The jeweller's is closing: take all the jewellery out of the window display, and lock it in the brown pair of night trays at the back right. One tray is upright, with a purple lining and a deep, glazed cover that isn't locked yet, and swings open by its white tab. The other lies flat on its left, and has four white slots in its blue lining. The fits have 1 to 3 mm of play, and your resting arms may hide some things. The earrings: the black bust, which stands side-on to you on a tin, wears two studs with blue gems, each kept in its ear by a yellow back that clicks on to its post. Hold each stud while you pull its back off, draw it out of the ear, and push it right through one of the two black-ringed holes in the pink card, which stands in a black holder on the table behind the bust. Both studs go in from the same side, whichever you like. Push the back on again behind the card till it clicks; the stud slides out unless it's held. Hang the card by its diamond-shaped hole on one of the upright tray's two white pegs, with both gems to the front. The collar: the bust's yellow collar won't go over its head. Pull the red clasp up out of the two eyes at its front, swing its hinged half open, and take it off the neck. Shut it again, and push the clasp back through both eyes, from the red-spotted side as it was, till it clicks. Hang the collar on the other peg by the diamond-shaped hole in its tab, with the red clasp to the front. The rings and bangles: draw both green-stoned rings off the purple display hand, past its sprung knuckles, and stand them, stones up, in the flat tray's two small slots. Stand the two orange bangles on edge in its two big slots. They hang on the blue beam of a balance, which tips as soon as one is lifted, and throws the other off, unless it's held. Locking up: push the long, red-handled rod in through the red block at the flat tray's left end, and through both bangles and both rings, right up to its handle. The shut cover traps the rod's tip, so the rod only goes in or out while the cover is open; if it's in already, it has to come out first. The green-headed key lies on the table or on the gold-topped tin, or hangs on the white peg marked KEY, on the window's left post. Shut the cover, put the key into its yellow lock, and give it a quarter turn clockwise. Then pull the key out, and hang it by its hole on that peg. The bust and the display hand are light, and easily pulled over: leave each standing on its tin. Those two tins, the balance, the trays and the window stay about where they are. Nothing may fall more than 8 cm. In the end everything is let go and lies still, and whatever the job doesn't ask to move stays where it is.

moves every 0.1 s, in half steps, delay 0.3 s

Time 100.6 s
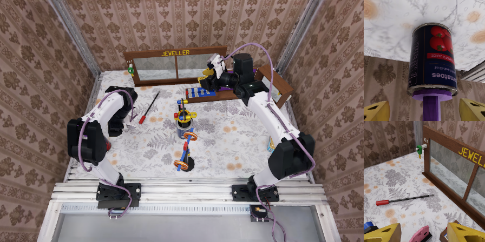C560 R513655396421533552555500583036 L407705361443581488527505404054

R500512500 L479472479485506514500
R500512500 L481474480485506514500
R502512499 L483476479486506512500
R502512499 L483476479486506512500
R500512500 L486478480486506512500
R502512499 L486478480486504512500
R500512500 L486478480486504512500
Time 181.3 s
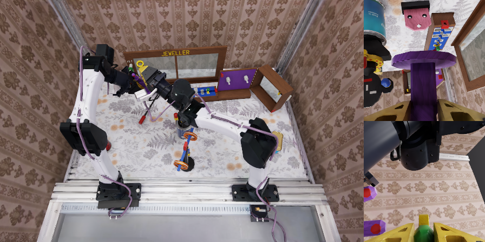C560 R456632385425472560513405471014 L452667393564574523481486597020

R519454484509504509490 L500508500
R519454484509504509490 L500508500
R519454484509504509490 L500508500
R517458485508502507490 L500508500
R510470488505502506490 L500508500
R502490495 L500508500
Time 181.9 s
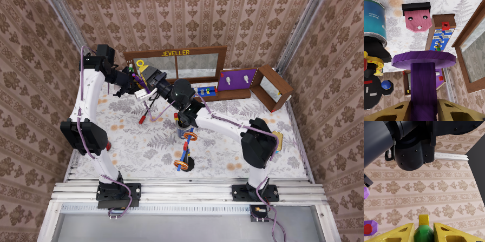C560 R457631384425471560514405471014 L452668393563574522482487597020

R495504498 L500506500
R493508499 L500504500
R493510499
R493510499
R493510499
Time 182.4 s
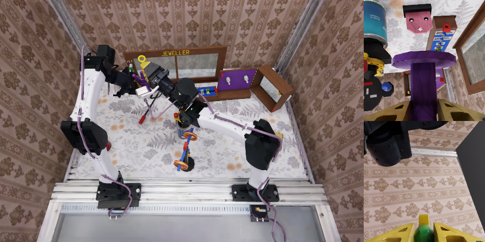C560 R460625383427466559517407467014 L452669393563575521482488598020

R502516508493502499490 L499502498503504505490
R510524515487504500490 L494506496506508508490
R522540527473506504490 L489514492512518516490
R533558540460508509490 L487522486517528525490
R541576547449510509490 L482528482519534531490
R544594558439512508490 L479532479521538534490
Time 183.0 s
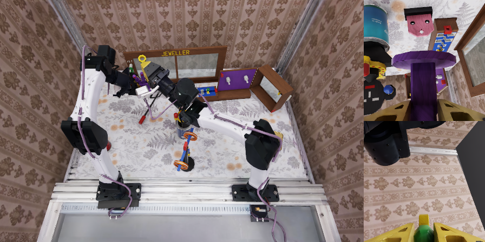C560 R460625383428465561518407468014 L452670393562576520484486598020

R546606562435512508490 L476530478521540534490
R545610560435512508490 L473524477522540536490
R546614558432512507490 L475518477524542535490
R546614558433512508490 L474514475524542535490
R547614555433512508490 L473508473523544533490
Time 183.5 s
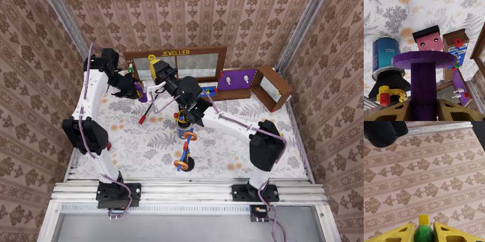C560 R468630390435474572527404490014 L449677390551584516508476597020

R548614552433512508490 L472500474523544533490
R549612550433512508490 L471496472523546533490
R550606547434512510490 L472498469521546534490
R548598543435514512490 L472498469519546533490
R547590541438516515490 L472498469519546533490
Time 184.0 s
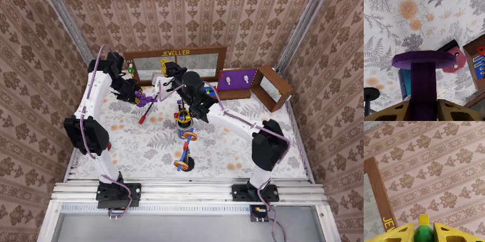C560 R477644400443498582535409522014 L445684387537592512541473587020

R542592540439516517490 L471496472517548534490
R542604540441518516490 L469494473516548532490
R541618542440520514490 L467492474516548532490
R537630544437522513490 L466492472514548533490
R537638544437524513490 L466492472511548532490
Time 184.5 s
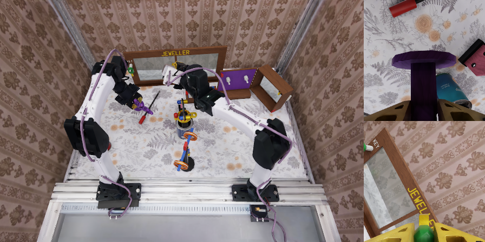C560 R487652408451516586549424542014 L442688384523597509569478569020

R538642541440528514490 L465490475511548532490
R541640538442532513490 L463490474510548533490
R544636536444534514490 L462490472508548534490
R546634535446538513490 L461488475505548533490
R552634533447542515490 L461486475503548534490
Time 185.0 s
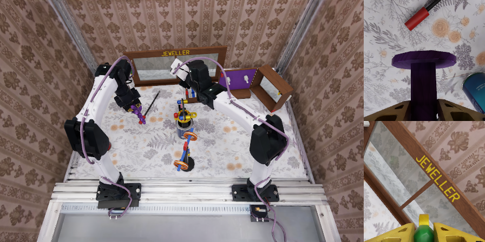C560 R494663414460533586562441552014 L439691380510599507588488547020

R552634533449542514490 L458486474503548534490
R553636532448544512490 L457486472501548533490
R557636530448544512490 L455486473501548533490
R558636527446544513490 L455484476499548534490
R560638522445544511490 L454484474497548535490
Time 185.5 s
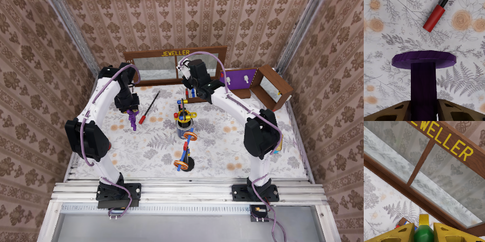C560 R501677421473549583579462548014 L434693377495600505598504518020

R559638520445544511490 L452484475496548533490
R559642516445544511490 L449484474494548534490
R559644511445544511490 L447482473493548535490
R560644508443544510490 L446482475491546536490
R558644505443542510490 L446480475489546537490
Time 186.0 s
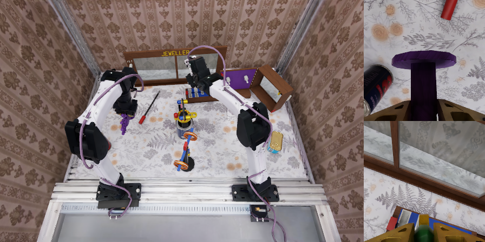C560 R509690428485563576593482533014 L429694374481598504597519488020

R551630495448534508490 L443480475486544536490
R541620484452526506490 L442480473484544535490
R527602473460516504490 L438480470482544536490
R515586472467510501490 L434480470477542536490
R513580471470506499490 L431478469476540537490
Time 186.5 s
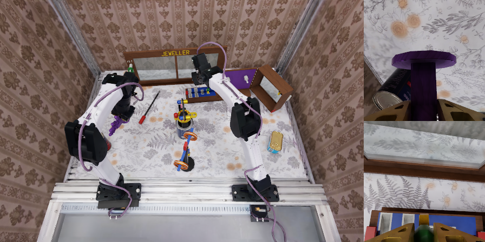C560 R518702435496576565599495512014 L422696371466594502586532459020

R510576475474502497490 L432476471476540537490
R509574478474502497490 L430478466471538536490
R509574478476502496490 L427476465470536535490
R509574478476502496490 L426474463468534534490
R510576479476500496490 L426472463466534535490
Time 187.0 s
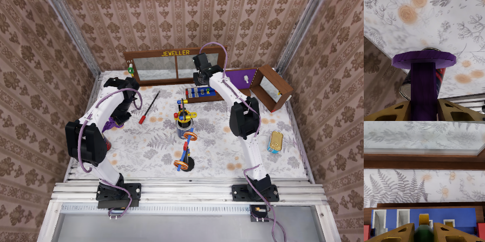C560 R519705435497579561600498507014 L415698368452588498565535433020

R510576479476500496490 L428472462465534533490
R510576479476500496490 L430472461463532534490
R509576478476500496490 L431470458462530532490
R510576479476500496490 L434468461463528529490
R510570479479500497490 L443468466470524526490
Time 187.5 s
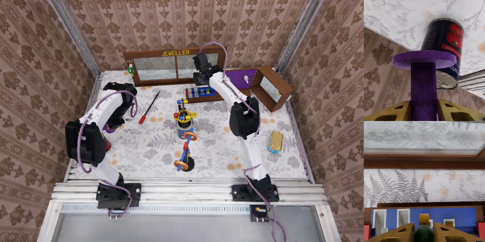C560 R519704434497579561600498507014 L406699363439579492544526414020

R511562481480502496490 L448466467473520522490
R511558481480502496490 L455468471477516520490
R512558483480502496490 L457468472479514521490
R512556483480502496490 L459468471481514520490
R510554484483502497490 L463468474483512520490
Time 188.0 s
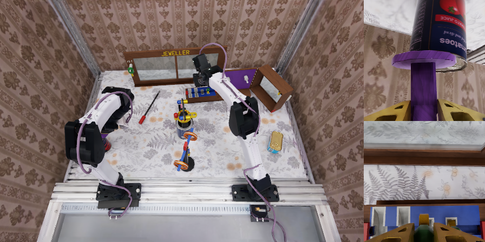C560 R519707434497580559600499507014 L398699359430570488528511405020

R511552486483502497490 L463468474485510519490
R509548487484502499490 L463468474485510519490
R509548487484502499490 L465470475486508516490
R509548487485502496490 L472468478492506515490
R509548487485502496490 L476468483495504513490
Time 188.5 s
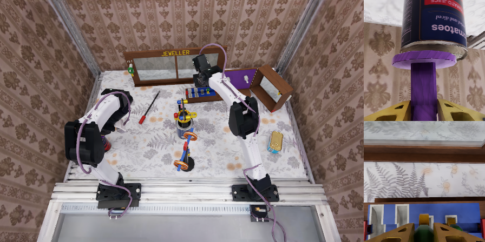C560 R519708433497581558600498507014 L395699357426565485521502402020

R511548486485502496490 L479468484497502513490
R511548486485502496490 L479470484497502513490
R511548486485502496490 L479470484499502512490
R511548486485502496490 L479470484499502512490
R511548486485502496490 L479470484499502512490
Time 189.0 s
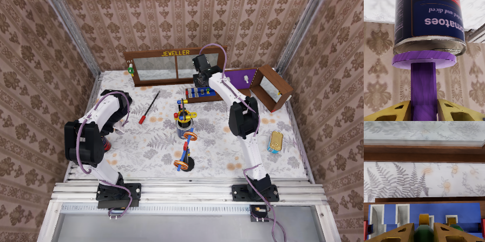C560 R519708433497581558600498507014 L394699357425564485519499402020

R509546487485502496490 L479470484499500512490
R508538489487500497490 L479470484499500512490
R505522491491500500490 L479470484499500512490
R502508495 L479470484499500512490
R501504497 L479470484499500512490
R501502497 L479470484499500512490
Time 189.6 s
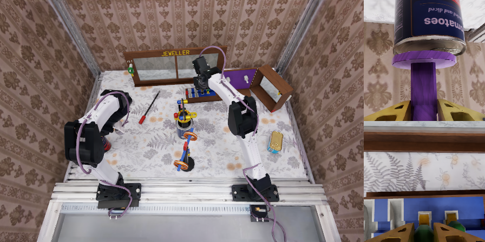C560 R520713432499584554600497506014 L394699357425564485519499402020

R501502497 L483472484499500512490
R501502497 L489480487497502508490
L494490492498500505490
L496496493
L497498495
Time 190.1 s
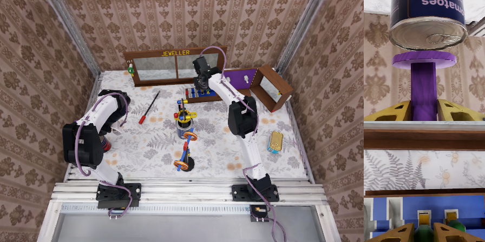C560 R520714432499585553600498506014 L392696356423562485519500402020

L497498495
L497498495
L497498495
L497498495
L498498496
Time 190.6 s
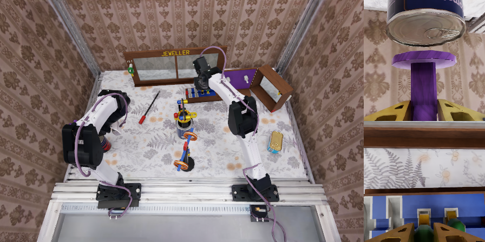C560 R520714432498585552600498506014 L391696355422561485518500402020

L498498496
L498498496
hold
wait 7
R500502500504498500490
R500506500507498501490
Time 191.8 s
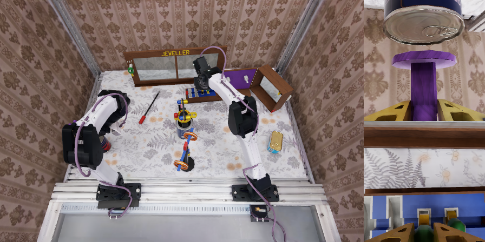C560 R520714432498585552600498507014 L391695355422560485519500402020

R502508499510496502490
R500496500515496504490
R500474504518496505490
R499458503515496504490
R499452503513496503490
R499454503512496501490
R499454503513496503490
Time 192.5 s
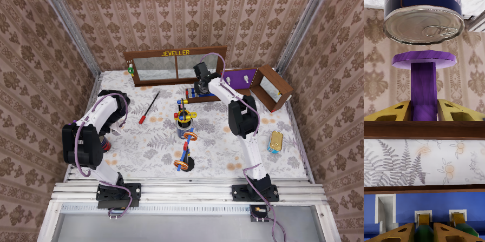C560 R521721431498585553600498507014 L391695355422560485519500402020

R499452503513496503490
R499454503513496503490
R499454503512496501490
R501454502512496501490
R501452502512496501490
R501452502512496501490
R501454502512496501490
R501454502512496501490
R501454502512496501490
R499454503512496501490
R499454503512496501490
R499454503510498502490
R499458503510498502490
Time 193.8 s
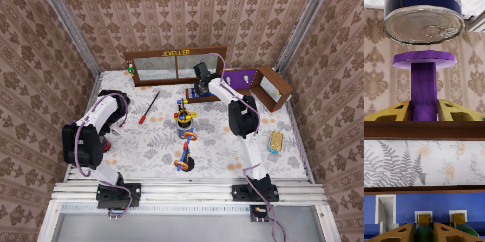C560 R521721431498585553600498507014 L391695355422560485519500402020

R499460503510498502490
R501460502510498502490
R499460503510498502490
R499460503510498502490
R501460502510498502490
R499462503510498502490
R499460503510498502490
R499464503510498502490
R499468503510498502490
R499474503510498502490
R501478502510498502490
R499476503510498502490
R499480503510498502490
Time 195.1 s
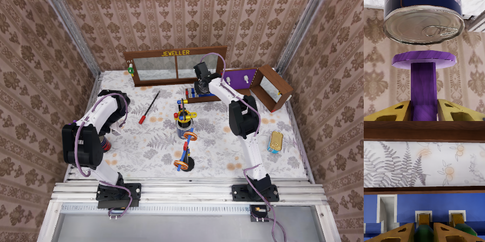C560 R521721431497584554600498507014 L391695355422560485519500402020

R499486503507498501490
R499490503507498501490
R501496502507498501490
R501502502507498501490
R500500500500500500490
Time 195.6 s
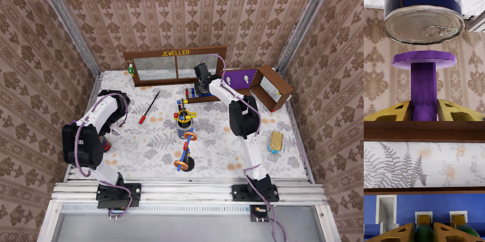C560 R521721431497583555600499507014 L391695355422560485519500402020

hold
hold
hold
R500502500500500500514
R500502500500500500508
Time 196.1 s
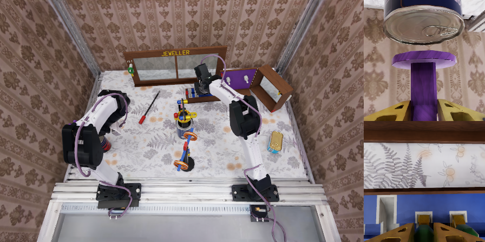C560 R521721431496583556600499507014 L391695355422560485519500402020

R500502500500500500506
hold
hold
hold
hold
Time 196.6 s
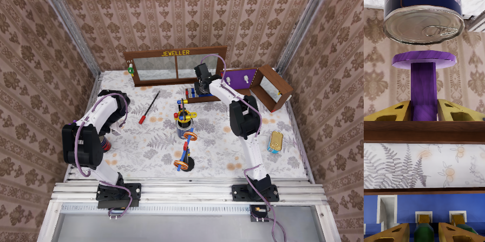C560 R521721431496583556600499507022 L391695355422560485519500402020

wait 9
L500504500
L500506500500498500490
L500512500500494500490
L501516502500490500490
L501520502500488500490
L502526504497488499490
L504528503495488498490
L504526503496490497490
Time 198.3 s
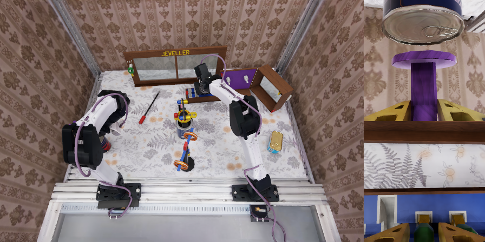C560 R521721431496583556600499507022 L391696354422560484521501402020

L505524502496492497490
L505526502498492496490
L505530502496494495490
L507532501496494495490
L507534501496494495490
